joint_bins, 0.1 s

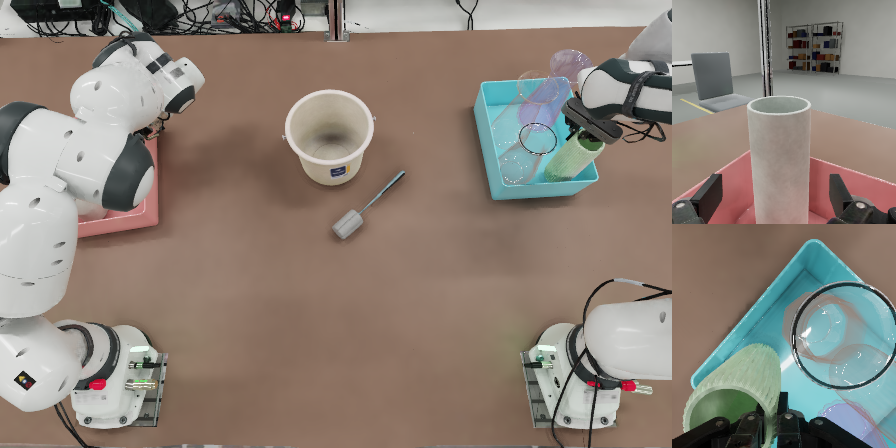R joints -5 -4 0 -139 2 137 -140, 484 -558 186, 2 1 -100, 71 71 2, 9. L joints -39 48 31 -98 23 78 -144, 436 612 157, -64 74 -20, 76 65 0, 86. Camera -62 -14 1057, 35 2 -94, 0 -100 -2

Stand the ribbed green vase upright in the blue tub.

128 129 128 128 128 130 128 0 128 128 128 128 128 128 128 255
